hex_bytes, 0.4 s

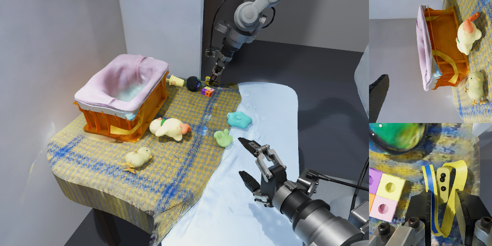R 113 572 942, -33 94 10, 30 0 95, 22. L 118 411 374, -45 16 88, 13 99 -11, 88. Camera 601, 0 65 76, 100 0 0

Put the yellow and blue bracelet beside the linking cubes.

8177F67EA80A8177FDA348008008008008008001DB
